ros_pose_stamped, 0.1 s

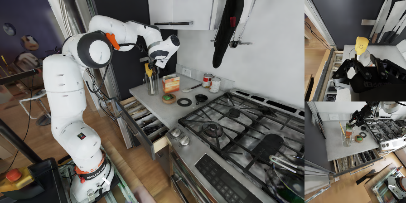R 665 270 255, 12 77 -63, 99 -14 2, 54. Camera 43 -478 593, 50 66 -57, 75 -66 -10
pose: {position: {x: 0.6645, y: 0.2703, z: 0.2551}, orientation: {x: -0.679, y: -0.593, z: -0.333, w: 0.277}}
gripper: {position: 0.0543}

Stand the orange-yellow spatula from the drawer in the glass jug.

pose: {position: {x: 0.6534, y: 0.2523, z: 0.2803}, orientation: {x: -0.688, y: -0.586, z: -0.327, w: 0.277}}
gripper: {position: 0.0623}
